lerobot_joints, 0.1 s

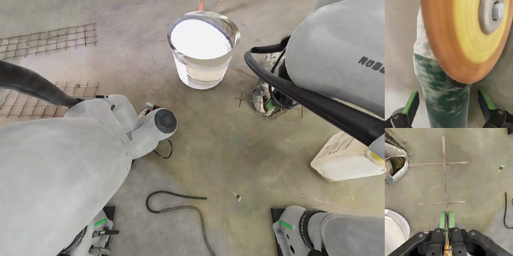R joints -3 -35 25 -145 16 111 119, 336 -219 315, -1 0 -100, -97 26 1, 2. L joints 72 -28 -117 -155 10 154 -38, 336 244 32, 19 50 -84, -19 -82 -53, 86. Camera 77 4 721, 40 0 -91, 1 -100 0
{"right_j1.pos": -3.1, "right_j2.pos": -35.2, "right_j3.pos": 25.4, "right_j4.pos": -145.0, "right_j5.pos": 15.5, "right_j6.pos": 111.4, "right_j7.pos": 119.3, "right_grip.pos": 3, "left_j1.pos": 72.2, "left_j2.pos": -28.2, "left_j3.pos": -116.5, "left_j4.pos": -155.0, "left_j5.pos": 10.3, "left_j6.pos": 154.3, "left_j7.pos": -38.0, "left_grip.pos": 100}

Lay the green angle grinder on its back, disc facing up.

{"right_j1.pos": -3.1, "right_j2.pos": -35.2, "right_j3.pos": 25.4, "right_j4.pos": -145.0, "right_j5.pos": 15.5, "right_j6.pos": 111.4, "right_j7.pos": 119.3, "right_grip.pos": 0, "left_j1.pos": 71.9, "left_j2.pos": -29.1, "left_j3.pos": -116.6, "left_j4.pos": -155.0, "left_j5.pos": 9.6, "left_j6.pos": 154.5, "left_j7.pos": -37.2, "left_grip.pos": 100}
